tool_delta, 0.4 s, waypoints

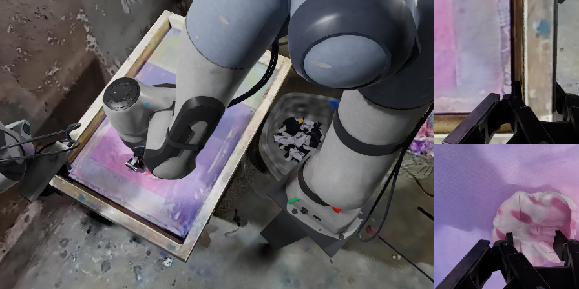R -177 831 305, -2 100 1, -56 -1 -83, 49. L -411 830 226, 19 98 -10, -47 0 -88, 40. Camera 1624, 0 92 38, 100 0 0

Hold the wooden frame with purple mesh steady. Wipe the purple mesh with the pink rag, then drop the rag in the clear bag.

R498448502500502500460 L500500500500500500460
